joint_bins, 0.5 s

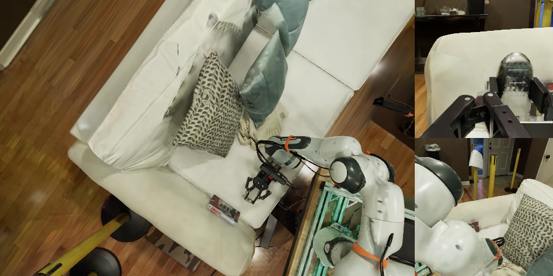R joints -76 86 21 -100 31 105 15, 346 -53 288, 29 96 3, 96 -29 -3, 41. Camera 612 -204 1658, 2 -5 -100, -95 -32 0

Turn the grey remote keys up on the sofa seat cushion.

130 126 115 153 127 109 129 5
